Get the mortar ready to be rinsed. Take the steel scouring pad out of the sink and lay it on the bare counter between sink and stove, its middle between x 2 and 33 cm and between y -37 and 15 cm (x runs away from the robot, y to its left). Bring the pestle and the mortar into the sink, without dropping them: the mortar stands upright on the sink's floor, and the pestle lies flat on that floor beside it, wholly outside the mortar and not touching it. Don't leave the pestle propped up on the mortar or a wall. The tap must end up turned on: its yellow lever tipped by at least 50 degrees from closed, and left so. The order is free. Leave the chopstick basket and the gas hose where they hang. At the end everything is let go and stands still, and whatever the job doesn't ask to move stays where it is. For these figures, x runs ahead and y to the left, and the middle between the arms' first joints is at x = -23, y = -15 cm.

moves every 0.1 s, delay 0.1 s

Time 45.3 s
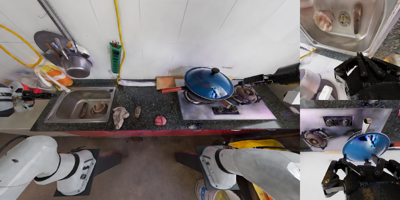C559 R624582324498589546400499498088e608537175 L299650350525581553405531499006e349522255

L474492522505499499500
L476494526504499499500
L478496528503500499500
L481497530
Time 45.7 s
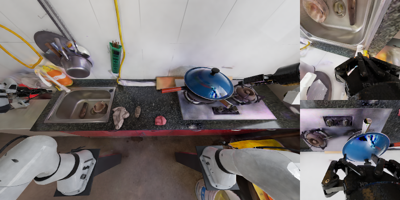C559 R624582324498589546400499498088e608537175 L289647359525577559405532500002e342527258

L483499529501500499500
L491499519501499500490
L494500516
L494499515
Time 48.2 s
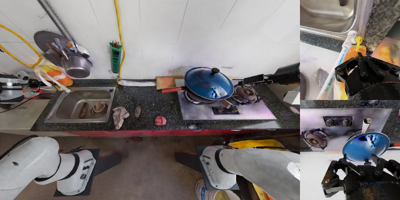C559 R624582324498589546400499498088e608537175 L278657385526576560405532500000e331546272

L507498485
L507496483
L506499485
L506501487
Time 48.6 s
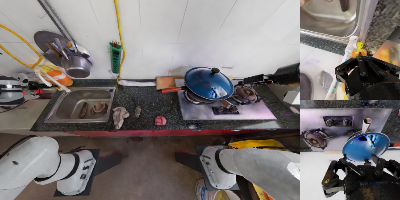C559 R624582324498589546400499498088e608537175 L280658379526576560405532500000e331543269

L505501491
L504501493
L503502494
L503503494
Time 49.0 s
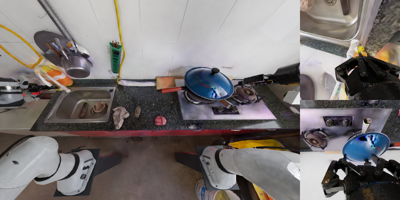C559 R624582324498589546400499498088e608537175 L282659376526576560405532500000e332541267

L503503494
L503501496
L502501497
L501501498
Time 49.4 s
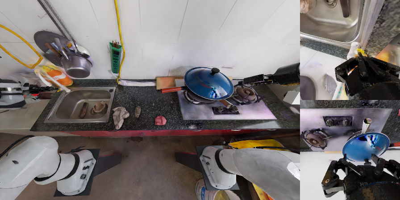C559 R624582324498589546400499498088e608537175 L283660374526576560405532500000e332541267

L501501498
hold
hold
hold
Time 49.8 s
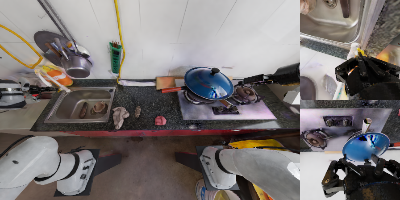C559 R624582324498589546400499498088e608537175 L283661373526576560405532500000e332540266

hold
L498482492500500500514
L495465485500500500505
L496454470498501501539
L499459461496502502531
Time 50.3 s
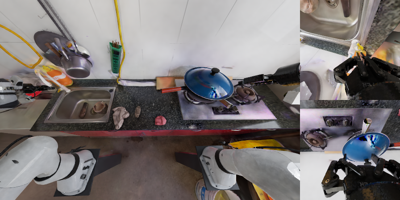C559 R624582324498589546400499498088e608537175 L281651369525576560405531500010e336535263

L501465459495502503540
L501465462496502503540
L501478475497501502540
L501490487498500500540
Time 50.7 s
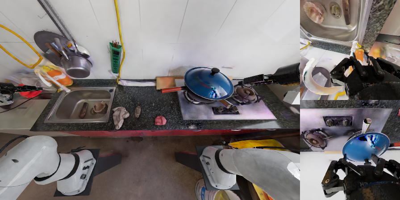C559 R624582324498589546400499498088e608537175 L281635354523580556404527501041e346524255

L501501498499500500540
L500501499500501500533
L499500500500500500524
L499500500500500500515
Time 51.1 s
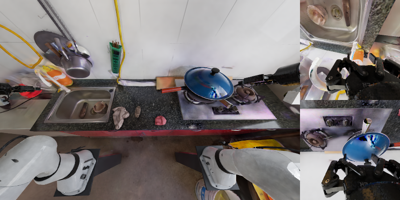C559 R624582324498589546400499498088e608537175 L281634352523580555404526501076e348522253

L500500500500500500506
hold
hold
hold
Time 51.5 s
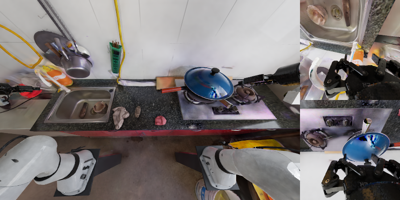C559 R624582324498589546400499498088e608537175 L281634352523580555404526501087e348522253

hold
hold
hold
hold
